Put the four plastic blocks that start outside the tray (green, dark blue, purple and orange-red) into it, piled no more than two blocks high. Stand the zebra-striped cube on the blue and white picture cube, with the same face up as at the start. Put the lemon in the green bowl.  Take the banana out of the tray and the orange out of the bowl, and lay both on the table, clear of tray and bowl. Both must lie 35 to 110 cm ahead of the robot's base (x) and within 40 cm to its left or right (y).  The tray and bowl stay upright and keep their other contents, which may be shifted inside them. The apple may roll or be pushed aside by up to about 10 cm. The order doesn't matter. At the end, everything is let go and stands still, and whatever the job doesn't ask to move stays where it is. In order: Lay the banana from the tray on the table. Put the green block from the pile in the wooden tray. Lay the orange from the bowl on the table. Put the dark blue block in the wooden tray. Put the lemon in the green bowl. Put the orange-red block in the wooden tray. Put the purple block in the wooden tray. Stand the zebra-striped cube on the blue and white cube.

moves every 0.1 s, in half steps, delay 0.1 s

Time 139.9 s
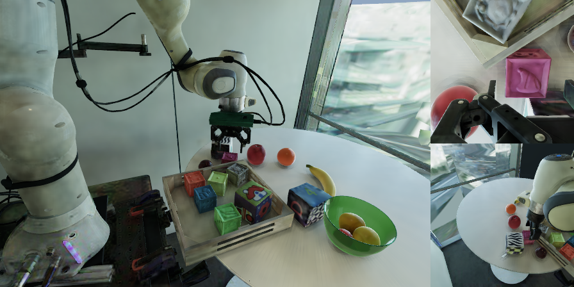C528 R519603422502600502402502518078e445464365

R499490504495504505500
R496490501497504505500
R496490501497504505500
R496492501497502505500
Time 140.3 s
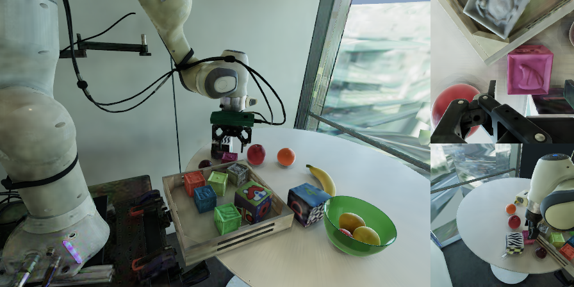C528 R519603423501600501402501520078e446464365

R498494498
R500496498
R503498495
R503500495
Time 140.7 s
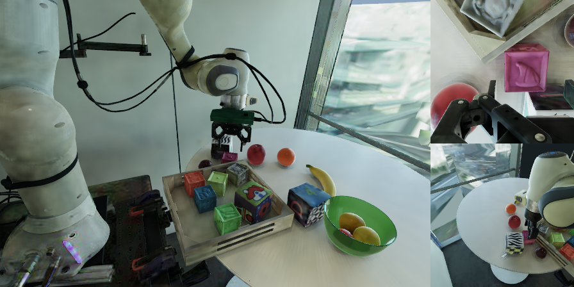C528 R519602423500600500402500520078e446464365

R501500496
hold
hold
hold
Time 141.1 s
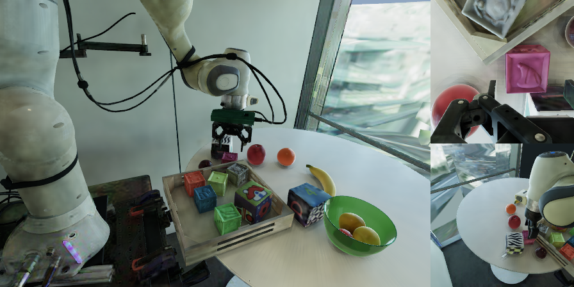C528 R519602423499600500402499520078e446464365

hold
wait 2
R500516500
R500532500
R500548500
